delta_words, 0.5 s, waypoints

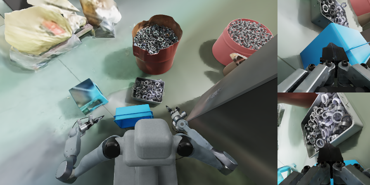R 281 1226 375, -28 61 74, 56 73 -39, 0. L -366 1252 280, 68 41 60, 64 -74 -21, 0. Camera 1550, 0 92 40, 100 0 0

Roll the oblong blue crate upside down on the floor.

R left 58 down 96 near 32 tipnear 28 cw 5 tipleft 12 L right 42 down 88 near 8 tipnear 10 cw 5 tipright 5
